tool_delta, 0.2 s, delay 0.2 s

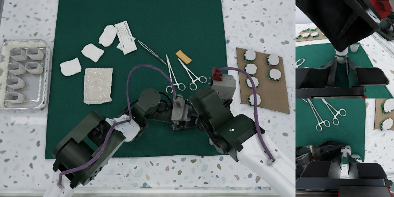R 160 759 131, 7 86 50, 99 1 -16, 13. L 148 817 128, 98 8 -17, -17 -2 -99, 27. Camera 843, -2 97 24, 100 2 0

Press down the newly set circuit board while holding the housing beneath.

R488504514498498499499 L500500500500500500487
